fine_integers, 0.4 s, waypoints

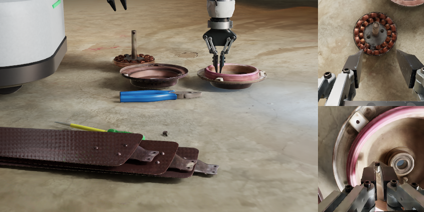R 494 -77 34, 1 1 -100, 96 -27 0, 7. L 217 157 196, 30 -30 -90, -70 -71 0, 45. Camera 228 -1454 363, 7 95 -29, 100 -7 0
49393,-7683,3378,-24977,-19018,-126,698,21677,15724,19624,26927,-11089,6046,4537

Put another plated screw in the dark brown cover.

49447,-7827,3582,-24932,-19205,-48,1720,21677,15700,19634,26945,-11076,6035,4617
